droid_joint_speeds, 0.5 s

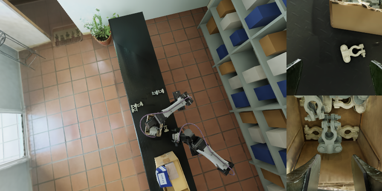R joints 20 99 87 -64 -14 -43, 324 -91 156, 15 31 -94, 91 -42 1, 39. L joints -58 52 43 -36 -35 -29, 201 66 182, 80 -20 -57, -24 -97 -1, 87. Camera 411 -145 1331, -4 -17 -98, -97 25 0

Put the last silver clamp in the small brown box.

[-0.17, -0.22, 0.06, 0.07, -0.46, 0.01, 0.54, 0.00, 0.00, 0.00, 0.00, 0.00, 0.00, 0.00]
